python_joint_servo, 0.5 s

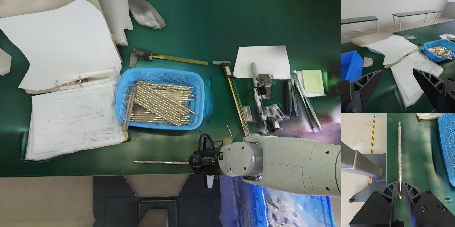R joints 6 -43 -68 -107 52 0 9, 273 -158 20, 1 48 -88, 100 -4 0, 7. L joints 103 -72 -141 -114 15 36 -82, 365 412 229, 76 -31 -57, -39 -92 -4, 80. Camera 242 -78 769, 26 -1 -96, -2 -100 0
right.servo_j([0.111, -0.747, -1.182, -1.866, 0.908, 0.004, 0.154])
right.gripper.move(0.007)
left.servo_j([1.801, -1.264, -2.455, -1.982, 0.258, 0.622, -1.428])
left.gripper.move(0.080)

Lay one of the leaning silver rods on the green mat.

right.servo_j([0.087, -0.758, -1.173, -1.845, 0.907, -0.006, 0.146])
right.gripper.move(0.000)
